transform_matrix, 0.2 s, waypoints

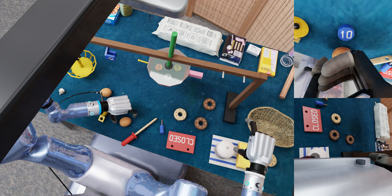R 305 -392 225, 40 50 -77, 88 2 47, 99, tips -22 47 137, -29 165 135, -29 83 76, -47 87 73, -63 88 64. L 249 71 44, -39 -32 -86, 63 -78 0, 74, tips 33 64 138, 38 155 134, 36 85 76, 53 87 71, 70 91 66. Camera 21 -129 1083, 32 13 -94, 36 -93 0
right matrix: -0.249 0.881 0.402 0.305 0.865 0.016 0.501 -0.392 0.435 0.473 -0.766 0.225; gripper: 0.099; thumb: -0.022 0.047 0.137; index: -0.029 0.165 0.135; middle: -0.029 0.083 0.076; ring: -0.047 0.087 0.073; little: -0.063 0.088 0.064
left matrix: 0.673 0.628 -0.391 0.249 0.542 -0.778 -0.317 0.071 -0.503 0.001 -0.864 0.044; gripper: 0.074; thumb: 0.033 0.064 0.138; index: 0.038 0.155 0.134; middle: 0.036 0.085 0.076; ring: 0.053 0.087 0.071; little: 0.070 0.091 0.066

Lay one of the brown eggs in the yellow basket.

left matrix: 0.669 0.633 -0.389 0.246 0.547 -0.774 -0.320 0.069 -0.504 0.001 -0.864 0.037; gripper: 0.082; index: 0.038 0.154 0.134
